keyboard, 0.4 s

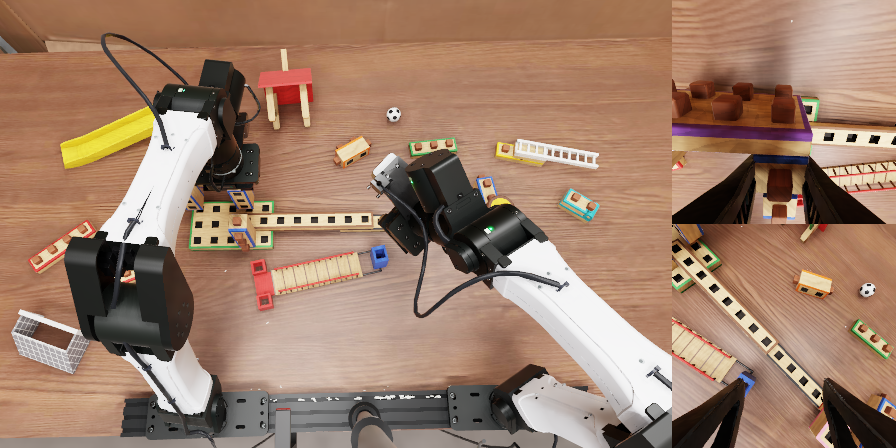R 96 701 279, -31 82 48, 69 -16 71, 53. L -176 741 339, -1 100 4, 100 1 3, 31. Camera 872, -1 94 34, 100 1 0

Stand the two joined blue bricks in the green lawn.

L> f7 s1 k1 x31
